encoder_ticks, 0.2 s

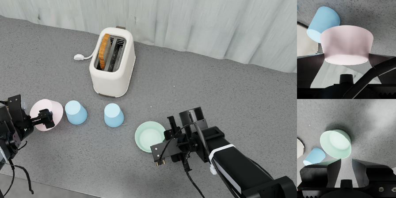R joints 23 99 54 -25 -21 -91, 300 -61 120, 11 45 -89, -87 -38 -30, 24. L joints 28 94 40 2 24 0, 354 367 129, 66 -9 -74, -23 92 -31, 82. Camera 64 -4 991, 41 2 -91, 9 -100 2
2308,3177,2664,1759,1812,1014,24,2372,3114,2499,2071,2324,2044,82

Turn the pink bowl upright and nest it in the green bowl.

2279,3171,2667,1757,1746,1057,24,2323,3066,2505,2047,2359,1956,72
